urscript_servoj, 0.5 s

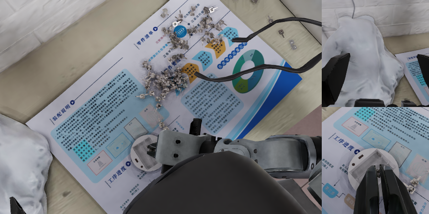R joints -1 -33 43 -42 17 42 -8, 170 -14 30, 58 56 -59, 69 -72 0, 4. L joints 54 60 36 -49 -65 2 3, 220 225 173, 93 -20 -32, -21 -98 0, 82. Camera 115 13 717, 15 -12 -98, -60 -80 0
servoj([-0.0152, -0.5716, 0.7513, -0.7392, 0.3017, 0.7297, -0.1463]) # right
rq_move(244) # right
servoj([0.9461, 1.0459, 0.6266, -0.8616, -1.1364, 0.0337, 0.0539]) # left
rq_move(0) # left

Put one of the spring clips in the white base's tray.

servoj([-0.0203, -0.5505, 0.7885, -0.6930, 0.2750, 0.6833, -0.1483]) # right
rq_move(255) # right
